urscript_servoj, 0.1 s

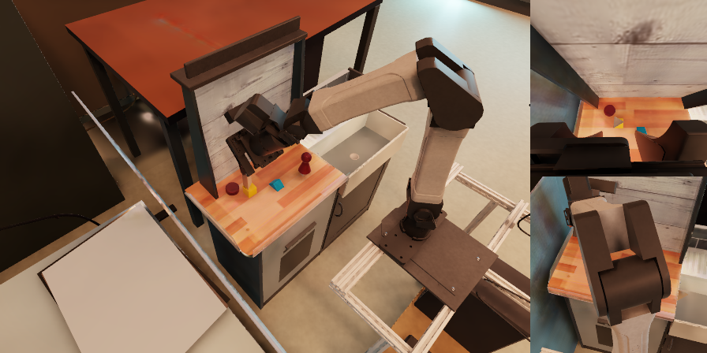R joints 32 100 65 -17 20 24, 373 187 131, 67 2 -75, 2 -100 -1, 62. Camera -52 532 735, 48 -43 -76, -67 -74 0
servoj([0.5627, 1.7412, 1.1270, -0.2988, 0.3480, 0.4266])
rq_move(41)

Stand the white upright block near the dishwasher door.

servoj([0.5574, 1.7646, 1.1200, -0.2765, 0.3475, 0.4211])
rq_move(39)
